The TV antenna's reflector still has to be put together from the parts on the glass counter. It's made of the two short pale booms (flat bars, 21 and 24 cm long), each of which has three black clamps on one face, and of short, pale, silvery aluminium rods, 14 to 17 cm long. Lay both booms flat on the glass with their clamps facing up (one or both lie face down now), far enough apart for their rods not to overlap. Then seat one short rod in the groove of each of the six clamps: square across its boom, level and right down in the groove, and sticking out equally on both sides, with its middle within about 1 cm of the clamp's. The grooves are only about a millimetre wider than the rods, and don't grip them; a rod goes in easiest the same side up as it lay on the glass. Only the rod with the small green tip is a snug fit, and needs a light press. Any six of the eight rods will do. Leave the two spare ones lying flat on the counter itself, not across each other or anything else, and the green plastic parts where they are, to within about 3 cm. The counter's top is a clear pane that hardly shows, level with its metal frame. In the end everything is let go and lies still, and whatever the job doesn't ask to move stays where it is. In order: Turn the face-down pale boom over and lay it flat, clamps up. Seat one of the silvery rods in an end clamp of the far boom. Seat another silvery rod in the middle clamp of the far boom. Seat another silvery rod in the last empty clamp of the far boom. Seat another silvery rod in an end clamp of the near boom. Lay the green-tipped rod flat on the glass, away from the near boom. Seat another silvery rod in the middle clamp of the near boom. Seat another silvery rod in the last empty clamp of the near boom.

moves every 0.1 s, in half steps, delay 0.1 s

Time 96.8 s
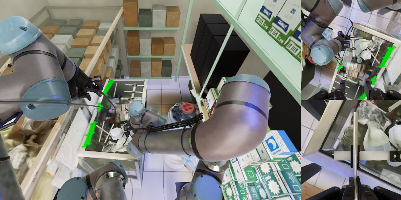C548 R482717362501600500462500593006 L446604349513592538406524474036

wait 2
R498500502
R498502502
R498504502
R500506502
R500504502
hold
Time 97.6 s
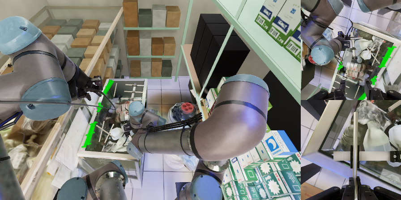C548 R482718362500600500462500593006 L446604349513592538406524474036

R502502500500498500531
R502502500500498500531
R502502500500498500531
R502502500500500500531
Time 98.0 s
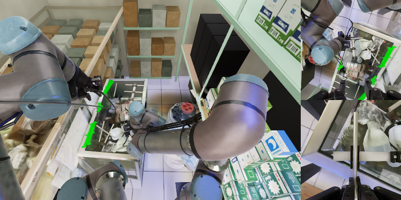C548 R482718362500600500462500592020 L446604349513592538406524474036

R500502500500500500517
hold
hold
hold
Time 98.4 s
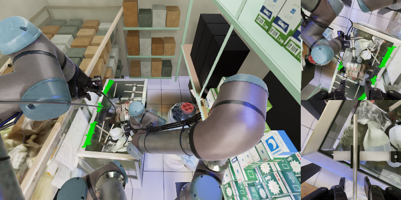C548 R482718362500600500462500592037 L446604349513592538406524474036

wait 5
R500496500
R500492500
R502482500
R504470502
R504462502
R506456505
R506466505
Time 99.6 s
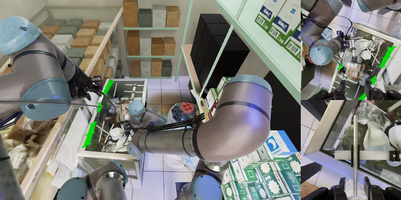C548 R482715362501600500462500592037 L446604349513592538406524474036

R504474502
R502484502
R500490502
R500494502
